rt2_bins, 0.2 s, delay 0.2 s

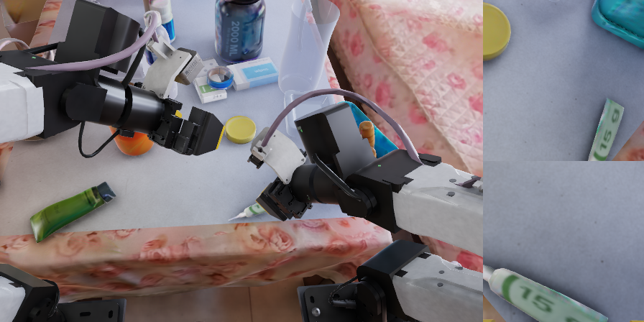R 204 -113 107, 49 35 -80, 73 -66 16, 50. L 261 22 202, 32 -66 -67, -68 -66 32, 93. Camera -91 -1 608, 57 -9 -82, -8 -100 6

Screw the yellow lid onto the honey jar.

0 128 127 129 130 126 125 118 147 117 117 141 158 161 0
